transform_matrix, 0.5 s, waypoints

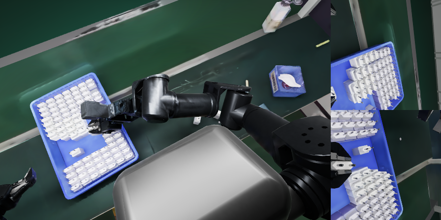R 379 176 182, 21 77 -60, 96 -27 -1, 14. L 345 433 220, 76 -23 -61, -28 -96 1, 107. Camera 129 8 841, 28 -14 -95, -46 -89 0
right matrix: 0.167 0.963 0.211 0.379 0.573 -0.269 0.774 0.176 0.802 -0.008 -0.597 0.182; gripper: 0.014
left matrix: 0.591 -0.280 0.757 0.345 -0.160 -0.960 -0.230 0.433 0.791 0.015 -0.612 0.220; gripper: 0.107

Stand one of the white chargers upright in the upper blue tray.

right matrix: 0.065 0.994 0.088 0.392 0.602 -0.109 0.791 0.250 0.796 0.001 -0.605 0.178; gripper: 0.000
left matrix: 0.591 -0.280 0.757 0.345 -0.161 -0.960 -0.229 0.433 0.791 0.014 -0.612 0.220
